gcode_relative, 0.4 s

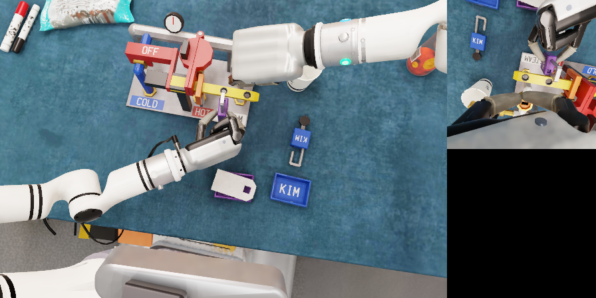R 373 -66 225, 0 0 -100, -16 99 0, 0, tips -4 84 121, -1 110 126, -9 86 77, -27 85 72, -46 91 69. L 345 -12 123, 96 4 -27, 4 -100 0, 17, tips -2 75 133, 0 117 140, 10 86 85, 28 87 81, 46 93 78. Camera 127 -52 755, 22 4 -97, 15 -99 -1

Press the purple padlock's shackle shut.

T2 G91 G1 X11.5 Y0.4 Z-0.1 A0.1 B0.0 C-0.1 S0.0
